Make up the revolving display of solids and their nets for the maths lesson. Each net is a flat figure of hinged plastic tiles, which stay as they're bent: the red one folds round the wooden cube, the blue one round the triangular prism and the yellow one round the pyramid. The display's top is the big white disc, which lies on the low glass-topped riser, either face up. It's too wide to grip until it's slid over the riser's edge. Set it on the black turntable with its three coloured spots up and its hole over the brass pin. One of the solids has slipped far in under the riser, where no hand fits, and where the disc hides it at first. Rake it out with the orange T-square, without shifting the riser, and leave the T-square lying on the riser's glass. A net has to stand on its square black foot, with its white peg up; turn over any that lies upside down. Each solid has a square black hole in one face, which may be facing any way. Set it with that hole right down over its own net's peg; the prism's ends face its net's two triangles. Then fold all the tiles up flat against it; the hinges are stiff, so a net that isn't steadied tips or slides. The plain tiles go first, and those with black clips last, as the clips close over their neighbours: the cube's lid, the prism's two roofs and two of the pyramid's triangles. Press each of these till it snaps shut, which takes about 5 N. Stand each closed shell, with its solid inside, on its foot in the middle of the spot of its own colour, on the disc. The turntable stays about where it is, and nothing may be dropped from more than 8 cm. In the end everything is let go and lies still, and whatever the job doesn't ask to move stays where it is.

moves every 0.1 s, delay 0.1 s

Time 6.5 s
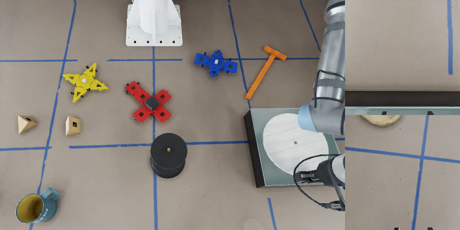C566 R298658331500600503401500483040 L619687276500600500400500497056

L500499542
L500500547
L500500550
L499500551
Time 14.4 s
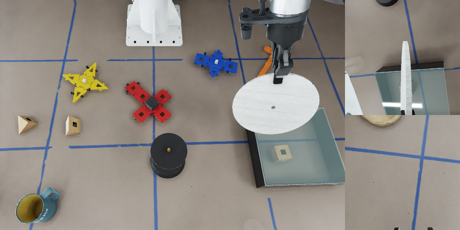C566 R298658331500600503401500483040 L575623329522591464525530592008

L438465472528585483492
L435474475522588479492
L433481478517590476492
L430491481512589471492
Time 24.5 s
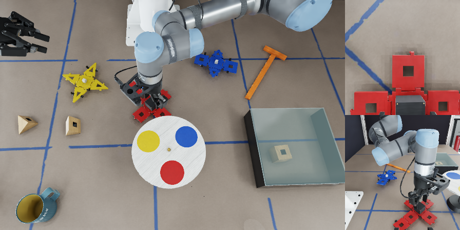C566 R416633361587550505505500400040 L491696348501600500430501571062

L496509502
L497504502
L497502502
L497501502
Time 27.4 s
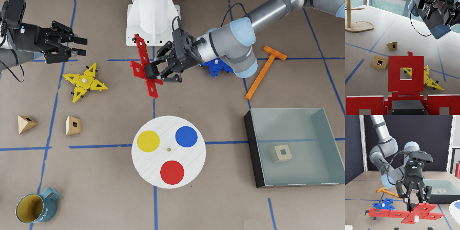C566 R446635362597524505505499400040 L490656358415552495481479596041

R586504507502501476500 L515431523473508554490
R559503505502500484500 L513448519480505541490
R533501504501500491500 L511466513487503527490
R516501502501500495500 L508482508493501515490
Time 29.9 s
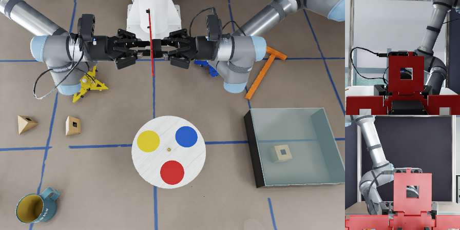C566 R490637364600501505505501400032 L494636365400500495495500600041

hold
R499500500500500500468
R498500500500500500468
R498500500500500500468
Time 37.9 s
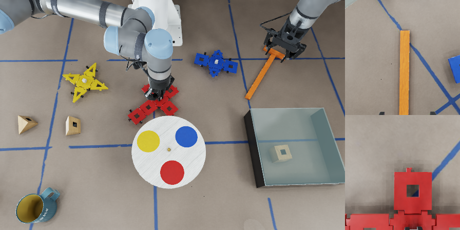C566 R497698355500600501573500568013 L610676392500600500417500556063

hold
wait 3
R500500500500500500538 L491509487500500500488
R500499500500500500538 L483518474500500500488
R500477500500500500538 L474527461500500500488
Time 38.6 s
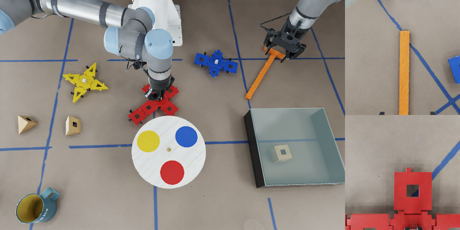C566 R497698355500600500573500568013 L609676391500600500417500556063

R500456500500500500538 L469532453
R500456500500500500525 L466535448
R500464499500500499510 L464536446
R501476499 L463537445
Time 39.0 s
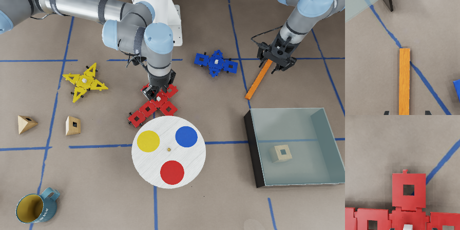C566 R496692355499600501573500568051 L602683381500600500417500556050

R501486499 L463537445
R501492499 L472534458
R500495499 L481530471
R500497499 L489533483
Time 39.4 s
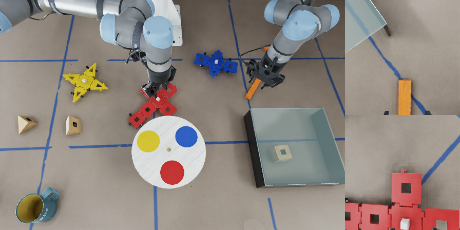C566 R497688355500600501573499568051 L594692369500600500417500556050

L494538491
L497537496
L498535498
L499525499
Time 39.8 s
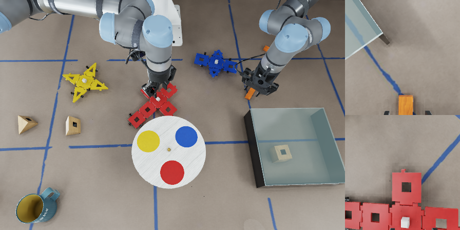C566 R497687355501600501573499568051 L592701366500600500417500556050

L499516499
L499509499
L499504499
hold
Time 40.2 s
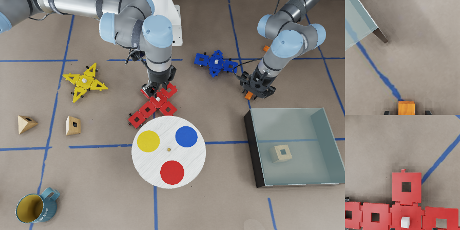C566 R497687355501600501573499568051 L592706366500600500417500556050

hold
hold
hold
hold
R496492501504517494522 L500499500500501500460
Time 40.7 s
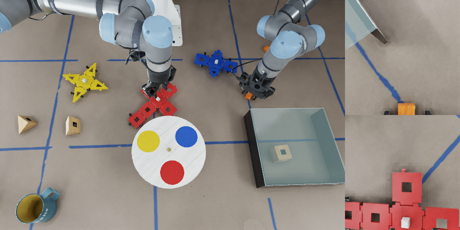C566 R497687355500600501573499568051 L592706366500600500417500556050

R492485501508533488522 L500499500500501500460
R488477501515548484522 L500499500500501500460
R485471500519557481521
R483468500525562481507 L501499500500500500464
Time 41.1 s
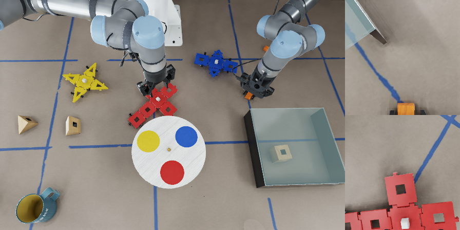C566 R495685355509599505586490550069 L592706366500600500417500556030

R482466500528563482500 L501500500500500500479
R482465500533563484500 L501486500500499500479
R481465501536562486500 L501472501500499500479
R481465501540560488500 L505459507500509500490
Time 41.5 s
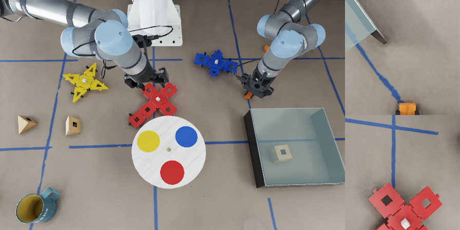C566 R492678355531594516595470496072 L592705366500600500417500556022

R480465501543558489500 L508452513500518500490
R479466501547556491500 L515449524500532500490
R479466501550554492500 L520449532500543500490
R479465501554551494500 L525453541500551500490
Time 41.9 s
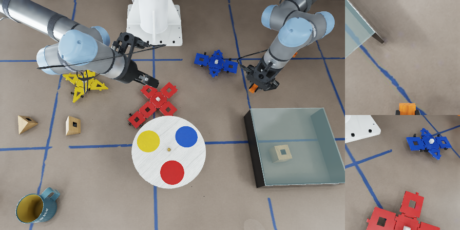C566 R488669355550582526577471442072 L594694368500600500426500567022

R478464501559550495500 L529456547500556500490
R478464500561547497500 L530464550500558500490
R479470501553538498500 L523475539500545500490
R479467501558537499500 L523481540500546500490
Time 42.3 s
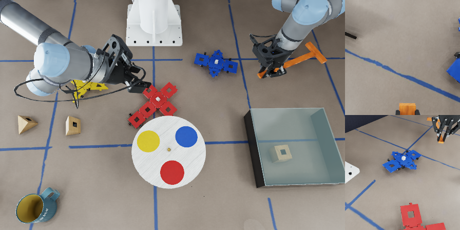C566 R485663355565568533550495413072 L601683379500600500462500592022

R479467501560535500500 L524487541500547500490
R481471501553529500500 L519492533500537500490
R480469501559529501500 L522494537500541500490
R479468501563527502500 L525496542500544500490
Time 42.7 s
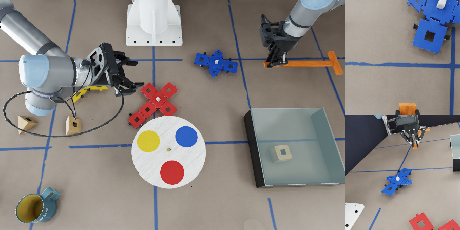C566 R481657355575554539527528408072 L606680388500600500498500600022

R482472500555521501500 L520498535500536500490
R481469500561521502500 L524499540500541500490
R480467500567519503500 L526501543500544500490
R479464500573518504500 L529502548500550500490
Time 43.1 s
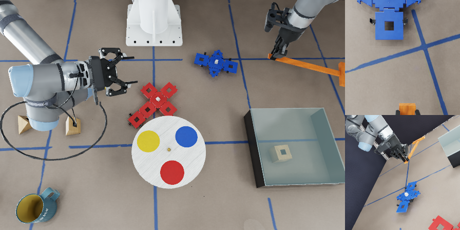C566 R478652356582538543512562423072 L612679397500600500531500595022

R477461500579515505500 L531506551500555500490
R476459499584512505500 L533510553500558500490
R480465499571508504500 L533517554500559500490
R483471500557505503500 L534524555500560500490
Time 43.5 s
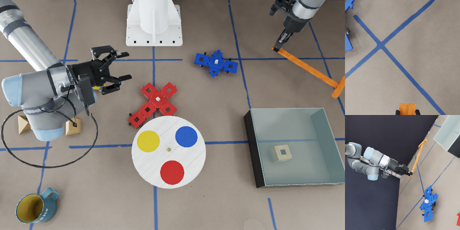C566 R475645356587519545502591458072 L619680409500600500569500573022

R487478500543502502500 L534533553500560500490
R491485500528500501500 L533539549500560500490
R495492501516500500500 L527543536500550500490
R498496501508500500500 L522546523500540500490
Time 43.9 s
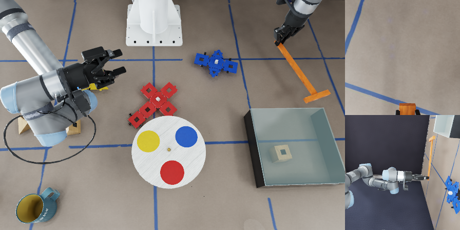C566 R471640355588502547500600495072 L627688422500600500595500531022

R500497501503500500500 L515548505500526500490
L510550491500515500490
L504539488500508500490
L502527490500504500490
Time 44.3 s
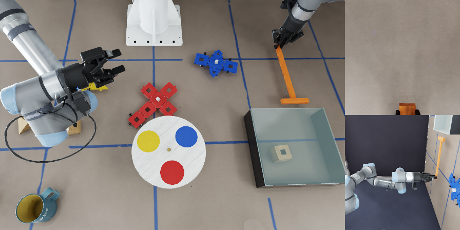C566 R471639355588500547500600500072 L631699425500600500600500505022

L500516494
L500509497
L500505498
L500503499
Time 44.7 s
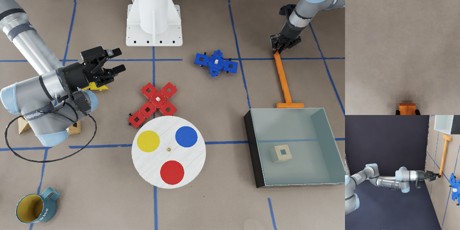C566 R471639356588500547500600500072 L632703423500600500600500502022

hold
hold
hold
hold
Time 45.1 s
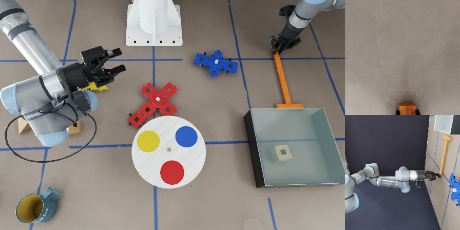C566 R471639356588500547500600499072 L631704422500600500600500502022

hold
L500500488
L500500475
L501501464
L501502456
L502501445
L502501435
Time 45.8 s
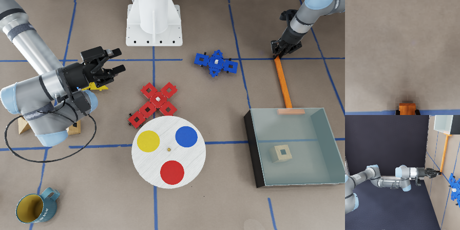C566 R471639356588500547500600500072 L631704415500600500600500502022

L503500428
L503499423
L503499420
L503499419
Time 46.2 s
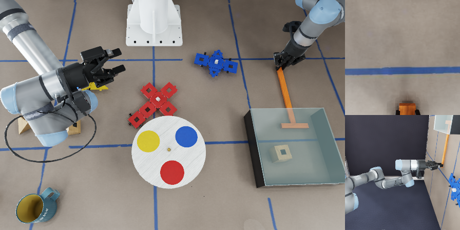C566 R471639356588500547500600500072 L632705399500600500600500502022

L503499419
L503499418
L503499418
L503499418
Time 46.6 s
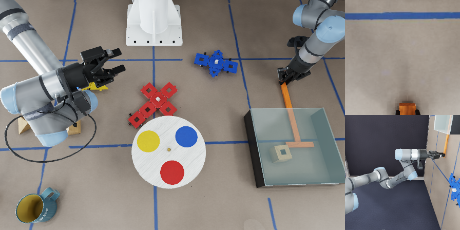C566 R471639356588500547500600500072 L632705379500600500600500502022

L502499433
L502499448
L501499462
L501499471
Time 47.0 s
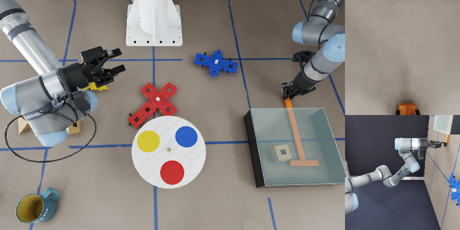C566 R471639356588500547500600500072 L633705362500600500600500502022

L492499480501502500490
L482499487501505500490
L473500492501507500490
L467500495500509500490
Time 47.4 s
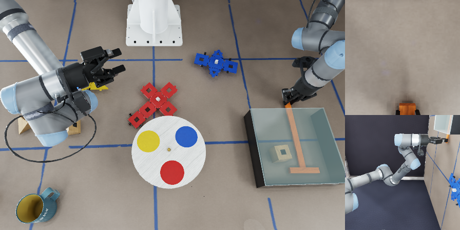C566 R471639356588500547500600500072 L631705357500600500600500500022

L472500498500507500490
L480500499500505500490
L488500506
L494500512
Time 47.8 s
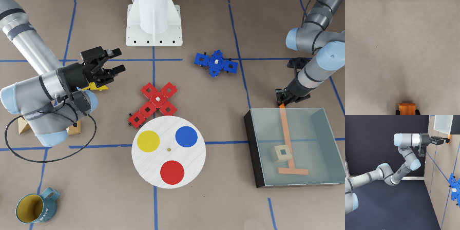C566 R471639356588500547500600500072 L625705356500600500600500495022

L496500518
L499500523
L497500536
L496499548
